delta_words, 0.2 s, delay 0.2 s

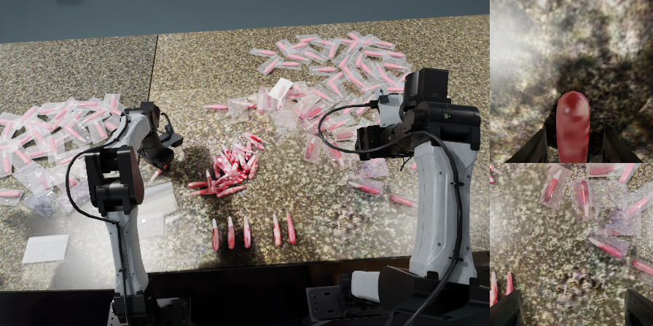R 275 557 389, -5 88 47, 100 1 8, 69. L -302 857 528, -1 100 -2, 84 0 -54, 39. Camera 871, -2 85 53, 100 3 0

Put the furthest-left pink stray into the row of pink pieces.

R right 0 tipaway 0 open 1 L right 1 tipaway 0 close 31
